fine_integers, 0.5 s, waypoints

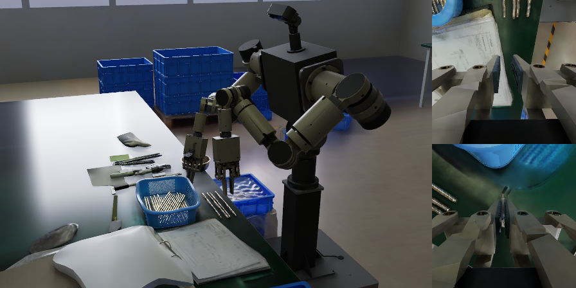R 450 -39 34, 25 17 -95, 57 -82 0, 4. L 420 305 143, 0 14 -99, -100 0 0, 15. Camera 967 1675 845, -32 -88 -34, -94 35 0
45020,-3878,3430,-28814,-8925,-4491,429,41965,30518,14290,-21528,21501,1526,1515

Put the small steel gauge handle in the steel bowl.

37404,-19937,9771,-28931,-8954,-3693,0,41960,30528,14287,-21527,21486,1506,1434
